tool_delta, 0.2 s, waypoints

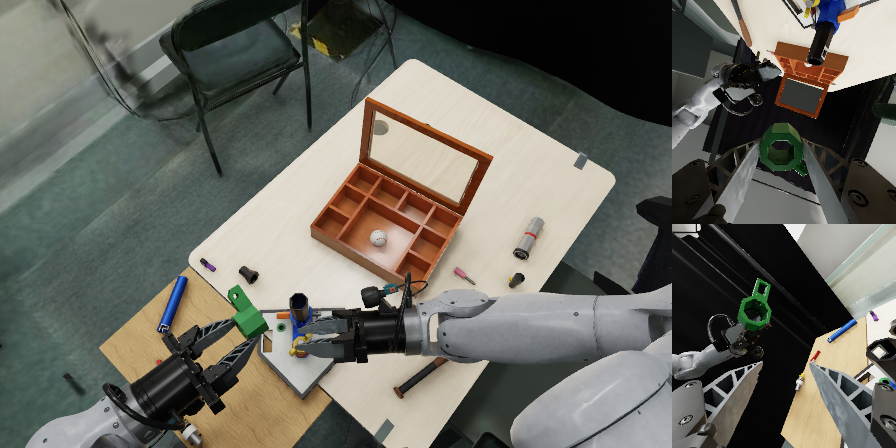R -49 717 185, -100 6 -6, 0 76 65, 53. L -130 646 181, 75 9 66, -64 33 69, 44. Camera 902, 0 88 47, 100 0 0

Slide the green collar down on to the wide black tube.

R500544474482492490499 L492510524486509489456
